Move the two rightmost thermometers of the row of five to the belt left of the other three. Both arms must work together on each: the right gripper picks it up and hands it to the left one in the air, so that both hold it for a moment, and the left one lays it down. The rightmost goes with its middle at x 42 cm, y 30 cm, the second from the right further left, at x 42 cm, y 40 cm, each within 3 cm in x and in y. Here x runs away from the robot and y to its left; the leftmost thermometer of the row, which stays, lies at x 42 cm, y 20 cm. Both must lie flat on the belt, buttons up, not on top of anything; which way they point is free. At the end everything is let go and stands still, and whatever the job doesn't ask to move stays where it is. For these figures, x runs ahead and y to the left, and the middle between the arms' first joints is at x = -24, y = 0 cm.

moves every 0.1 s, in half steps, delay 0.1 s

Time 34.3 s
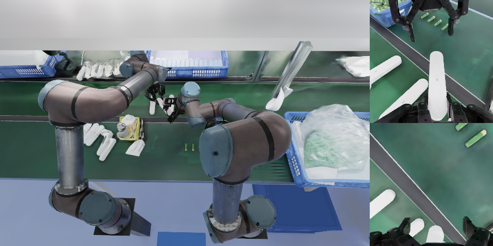C558 R484736410473594522437500422088 L458736436530588463421501438031

L351516605498578503490
L346512591494578501490
L346510577491576499490
L354508560488572499490
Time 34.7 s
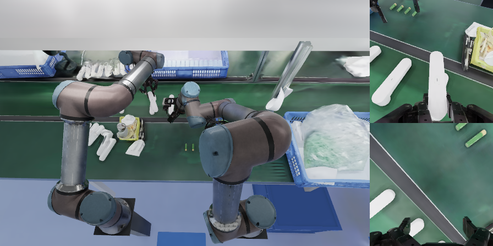C558 R484736410473594522437500422088 L441737450515588456406499466031

L367506545487564498490
L388506533488552496490
L416504521490538497490
L445504512492524497490
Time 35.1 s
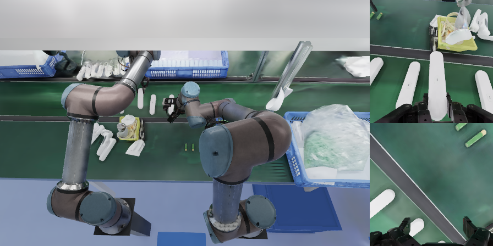C558 R484736410473594522437500422088 L426738456503586449400499493031

L467504505496514499490
L483504503497508500490
L490504500
L494504501
